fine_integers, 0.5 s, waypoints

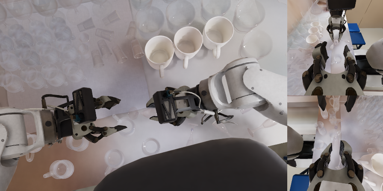R 309 -30 142, 0 84 -54, 100 0 0, 23. L 310 51 204, 1 -96 -29, -100 -1 0, 49. Camera 189 18 971, 20 -4 -98, -21 -98 0
30943,-3000,14231,-16179,-16146,-8798,2348,31015,5095,20416,14310,-14186,10555,4903

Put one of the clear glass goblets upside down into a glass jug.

30925,-2976,14254,-16155,-16185,-8798,0,30953,1875,19341,14346,-14504,10268,4454
